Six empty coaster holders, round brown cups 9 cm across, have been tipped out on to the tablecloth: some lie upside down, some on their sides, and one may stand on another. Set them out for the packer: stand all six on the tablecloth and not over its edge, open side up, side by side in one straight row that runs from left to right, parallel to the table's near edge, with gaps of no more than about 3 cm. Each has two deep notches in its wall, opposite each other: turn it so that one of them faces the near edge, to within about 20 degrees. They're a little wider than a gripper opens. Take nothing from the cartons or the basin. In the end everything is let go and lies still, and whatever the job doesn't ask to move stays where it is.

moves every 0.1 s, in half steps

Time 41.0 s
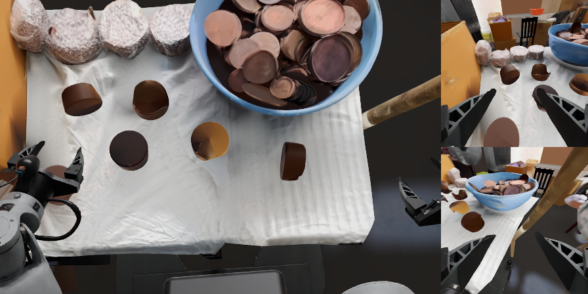C575 R602726301467557575590496542082e574711194 L421729317513558580598503482083e444717196

L500486500
L500470500
L500454502
L500448502
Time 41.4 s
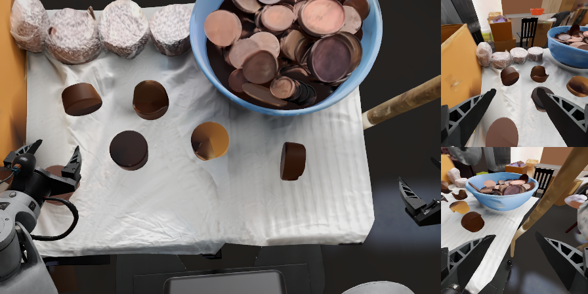C575 R602726301467557575590496542082e574711194 L421723316513559580598502482083e441716196

L500464502508528539500
L500484502513554574500
L499506494510562586500
L501508494510562586500e428446462
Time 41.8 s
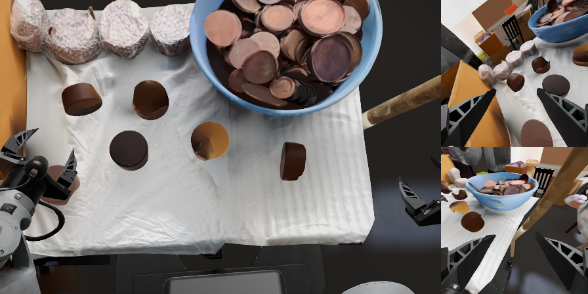C575 R602726301467557575590496542082e574711194 L421718317513557581573550453083e429710191

L499510494504534550500
L501510496497508512500
hold
hold
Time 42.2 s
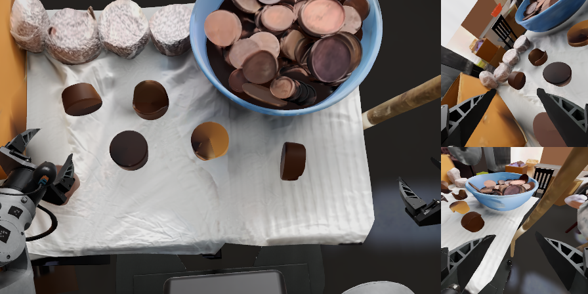C575 R602726301467557575590496542082e574711194 L421720316513558580561559447083e425706190

hold
L503502503500502500500e497502503
L515508514499506496500e495506515
L533516528498510489500e491514531
L553522540497516485500e486520548
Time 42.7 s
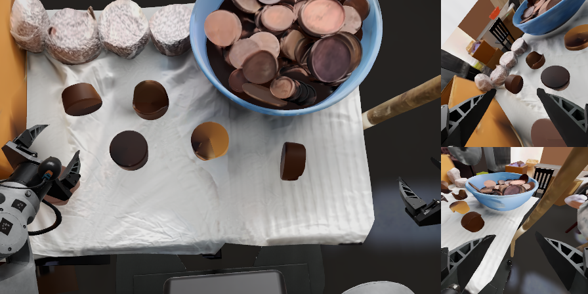C575 R602726301467557575590496542082e574711194 L426723320519559579561555444083e423708194

L569524550496520483500e482522564
L581526559494524482500e479522579
L593528563490530481500e476520593
L599528562487534485500e471514604
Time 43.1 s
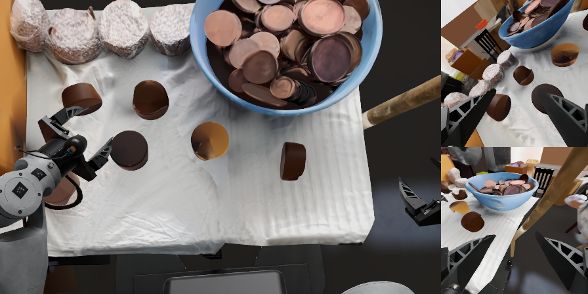C575 R602726301467557575590496542082e574711194 L443730330541560569556543429083e419712209

L599526560486534489500e470504612
L593526553483534494500e469492614
L578530546480534500500e468480618
L556530543478532507500e468468618
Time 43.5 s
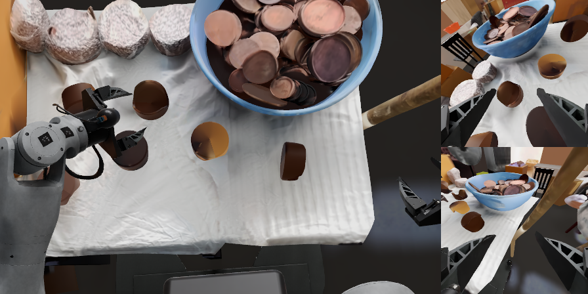C575 R602726301467557575590496542082e574711194 L461737339557567547538529412083e413710231

L531532537477528513500e469454614
L501528535478522518500e469444606
L468526534476516524500e469434594
L438520532476510526500e471426586
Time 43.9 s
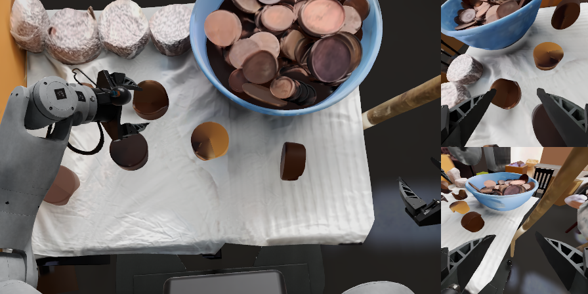C575 R602726301467557575590496542082e574711194 L460745344553581525521515403083e407699251

L413508532478502526500e472422572
L393498530480496526500e475422558
L381488528482492527500e478424546
L378478523485488523500e480428537
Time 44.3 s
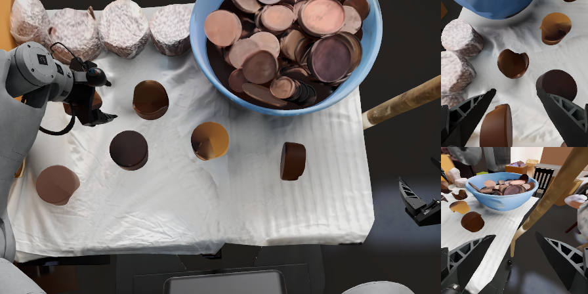C575 R602726301467557575590496542082e574711194 L440746348538592512522504403083e403685262

L384470518488486520500e482436525
L395468512490486516500e484444517
L412470508493486513500e488456510
L434474504496490509500e490468506
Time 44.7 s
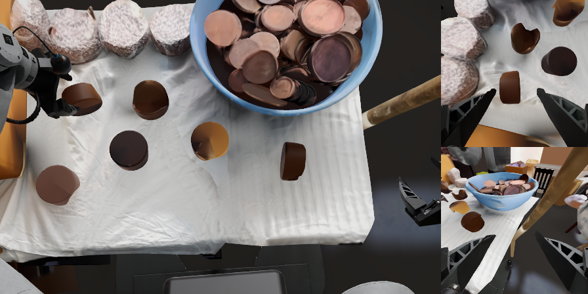C575 R602726301467557575590496542082e574711194 L420742350527596509531500405083e400675265

L461484502499494506500e495480503
L485492501e498490502
L496498501
hold
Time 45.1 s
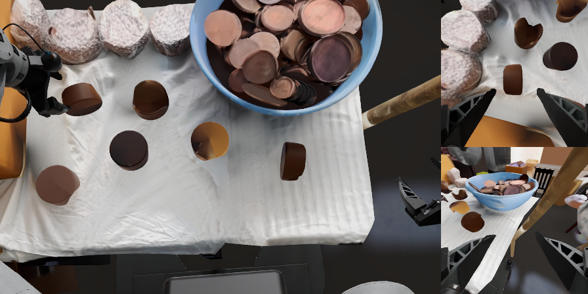C575 R602726301467557575590496542082e574711194 L417740350525597509533500406083e399673266

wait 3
L503512505500500500485
L506524510500500500485
L515548507498502500491
L520568504
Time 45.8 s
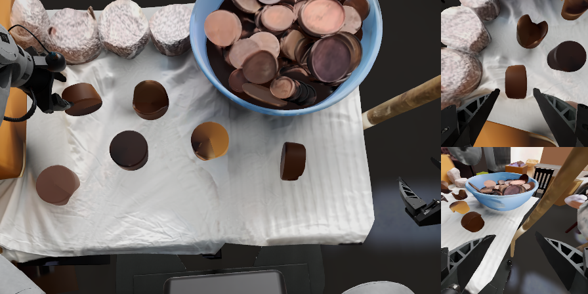C575 R602726301467557575590496542082e574711194 L418746352525596509533500406069e401674267

L516554501e510506508
L511528498e501496504
L500504502502500500460
L500500502502500500460
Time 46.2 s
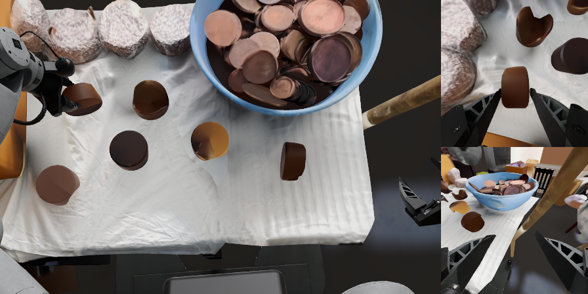C575 R602726301467557575590496542082e574711194 L420751352525596509533500406051e402675268

L500500498500500500460
L502500498500500500460
L500500498500500500460
L500500498500500500460
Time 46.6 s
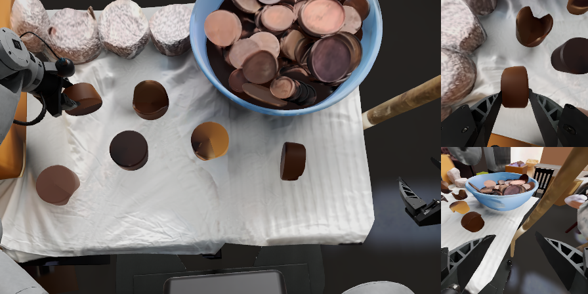C575 R602726301467557575590496542082e574711194 L420751352525596509533500406046e402675268

L500470490
L500440480
L501428457
L502434435
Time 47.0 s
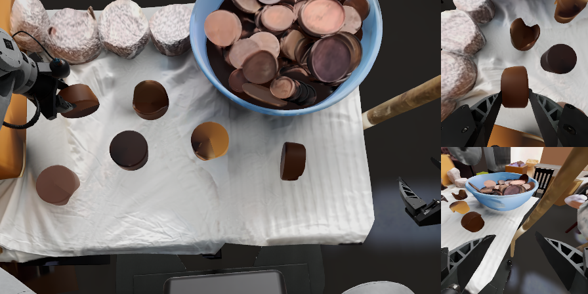C575 R602726301467557575590496542082e574711194 L421741346525596509533500406046e396671261

L501440420
L499442420e454452427
L501440420e462448428
L496440423
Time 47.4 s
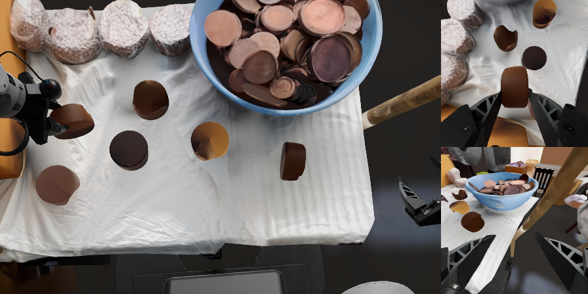C575 R602726301467557575590496542082e574711194 L421730329525596508533500406046e388663248

L496462454
L497486485
hold
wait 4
L499500504502502500490e500500502
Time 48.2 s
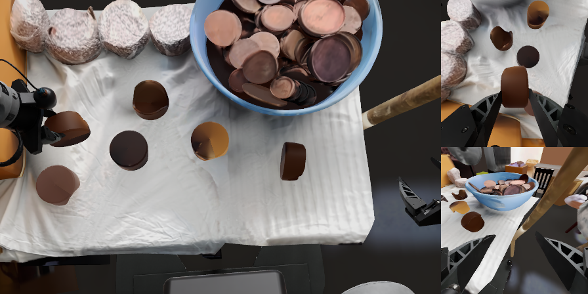C575 R602726301467557575590496542082e574711194 L421727326525597509533500406046e386660243

L491506512507506506490e500500502
L482514525514510513490e502502502
L477522538520516519490e501502504
L477526550526522522490e501502504
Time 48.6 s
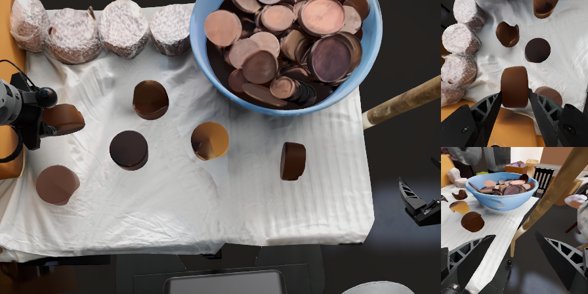C575 R602726301467557575590496542082e574711194 L417729332516597519524515404046e386661243

L481524559532528523490e503502507
L490518567536534524490e503504507
L503512572540540525490e503504507
L523508573542548523490e502504509
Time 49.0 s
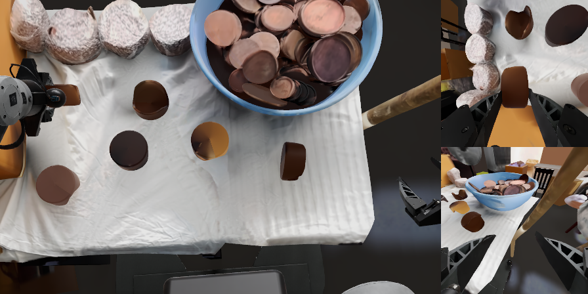C575 R602726301467557575590496542082e574711194 L415732347507590543494543410046e387661244

L547504565540554521490e502504509
L572500555539558517490e504504509
L598498538539564510490e502504509
L618502513536568504490e503504507
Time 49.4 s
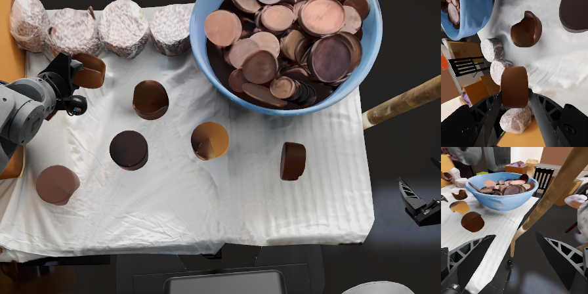C575 R602726301467557575590496542082e574711194 L431731358522575562454564439046e387662246

L634506484529572500490e503504507
L643512455524574495490e502504509
L645512427517574489490e502502509
L635518398509572488490e503502507
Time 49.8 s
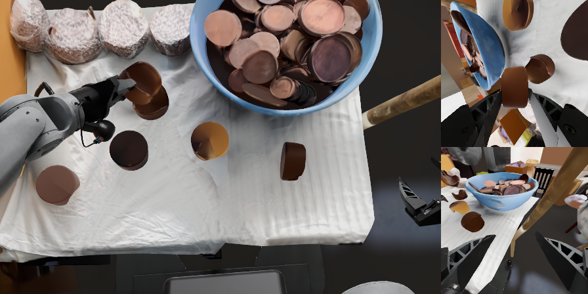C575 R602726301467557575590496542082e574711194 L460732347557563552436574480046e388663247

L622516379503568486490e503502507
L605518363495564485490e503504507
L586514357489560483490e503504507
L565512359485556484490e503502507
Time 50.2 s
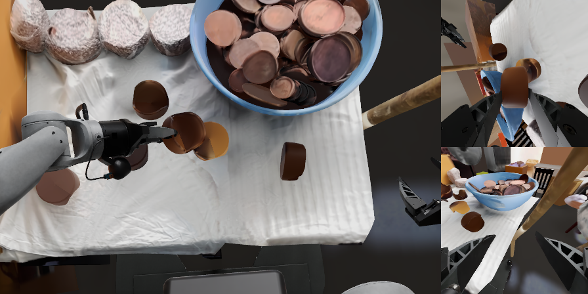C575 R602726301467557575590496542082e574711194 L480735319581556518442581506046e388663248

L548508365483548486490e503502507
L534502379482540488490e501502504
L523498394484534490490e501502504
L514498415486526491490e501500504
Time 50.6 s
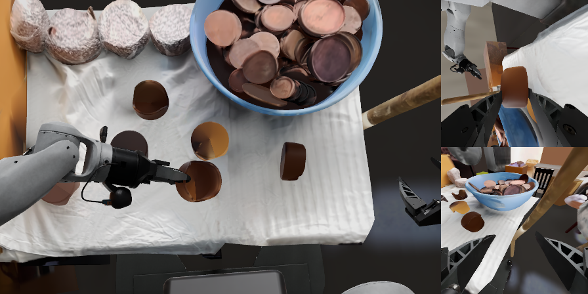C575 R602726301467557575590496542082e574711194 L487735296586550488452587511046e388663249

L507498438487518493490e501500504
L504498462492512498490e502500502
L503498484498506500490e500502502
L501500494
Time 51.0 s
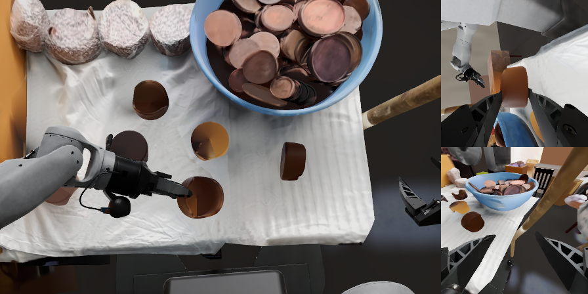C575 R602726301467557575590496542082e574711194 L487735290586548481454588511046e389663250

hold
hold
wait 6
L500530498498500500490
L498560498
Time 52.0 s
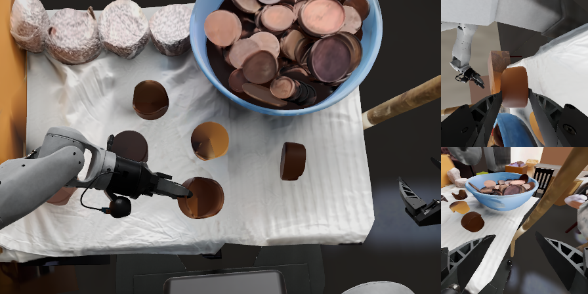C575 R602726301467557575590496542082e574711194 L487738290586547480454588511046e389665251

L499566496496502501490
L499566494
L501572496496502499490
L500568492e523520536
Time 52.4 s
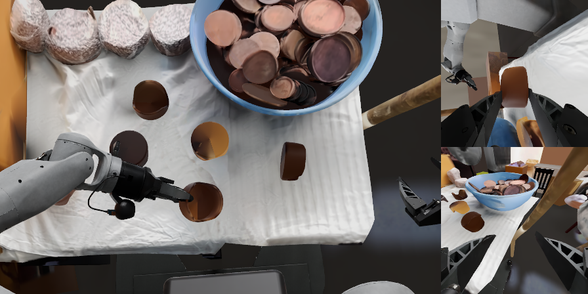C575 R602726301467557575590496542082e574711194 L487751289586546478455589510046e393670256

L499542494e517506526
L498518498
L499516504500500500535
L500524500500502500535
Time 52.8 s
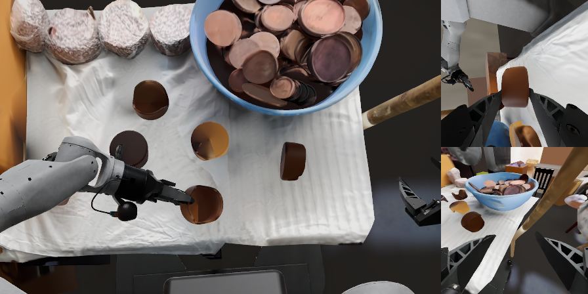C575 R602726301467557575590496542082e574711194 L487756289586546477455589509059e395671259

L479520504500500502530
L457510509500500502511
L452484512
L461464512
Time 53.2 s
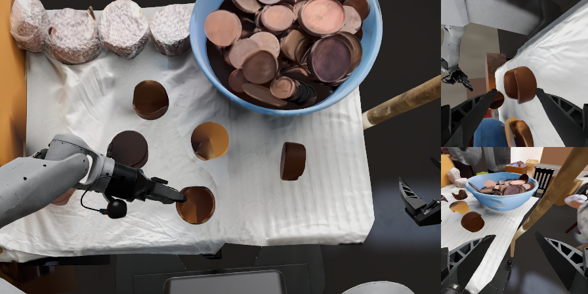C575 R602726301467557575590496542082e574711194 L481756290585546476455589509080e394670259

L492440507
L516430501e484458488
L552424497502500498460e492460498
L571430493502500500460
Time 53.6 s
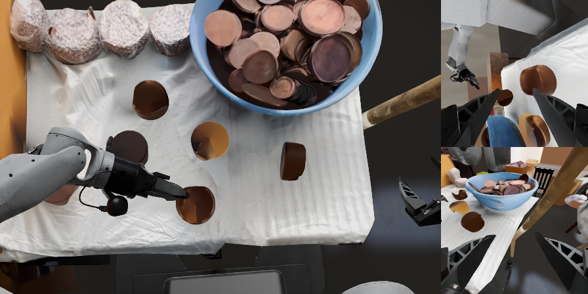C575 R602726301467557575590496542082e574711194 L486743290585546477454589508058e392664257

L586430490502502500461
L586430490502502498480
L588430490502502498492
L588432488
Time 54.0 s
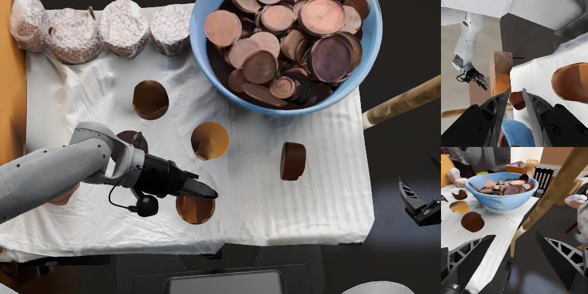C575 R602726301467557575590496542082e574711194 L504729288586546477454589508029e393660260

L553456491465480511500
L517484496426460521500
L497504497406450527500e510464521
L498502498402448528500e512462521
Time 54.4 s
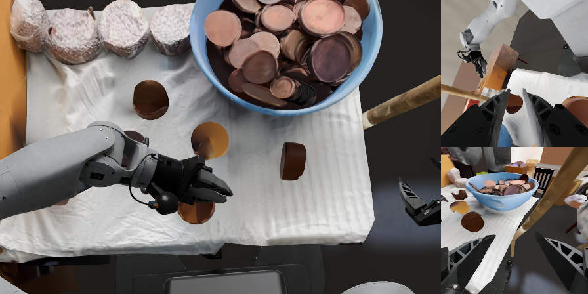C575 R602726301467557575590496542082e574711194 L509725288586546478449574456029e395656264

L496504499399448529500
L497502497398448529500
L495502497398448529500
L495502497402450528500
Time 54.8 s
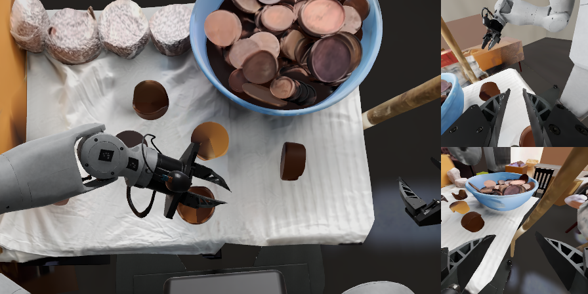C575 R602726301467557575590496542082e574711194 L508725288586546477468512406029e396652267

L497502497448472515500
L499502496487494503500
L499502496
L498502498
hold
L498502498
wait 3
L493512513501498506500e502500502
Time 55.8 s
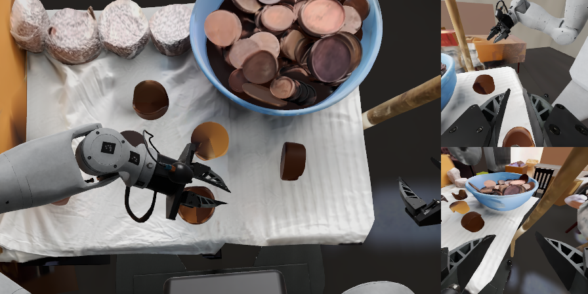C575 R602726301467557575590496542082e574711194 L508726288585547477475497403029e397651267

L473544549502490521500e508498510
L444578598502480539500e516498522
L415596639505472554500e522498529
L391594663505466560500e529498535
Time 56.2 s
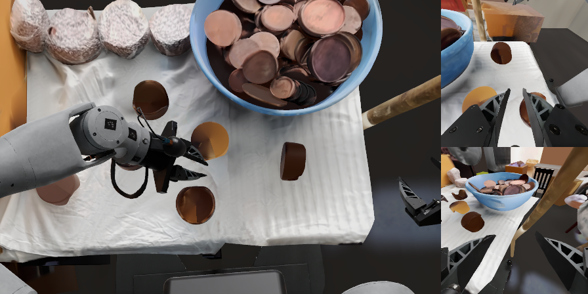C575 R602726301467557575590496542082e574711194 L494743309569571490493493401029e400651271

L376580666505460562500e533500538
L368560656504458558500e533500536
L379536633504462550500e530500531
L402518602504470540500e526500524
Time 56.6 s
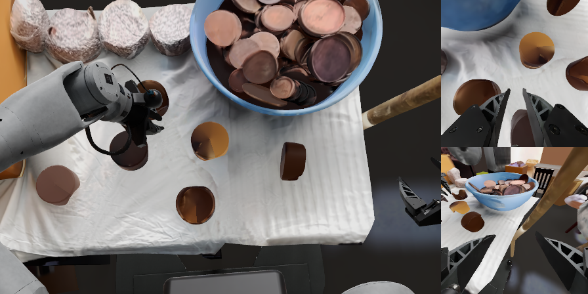C575 R602726301467557575590496542082e574711194 L468754337536593506523497403029e406651277

L444504561503482523500e515500516
L478500526502492509500e507500506
L496498507
hold
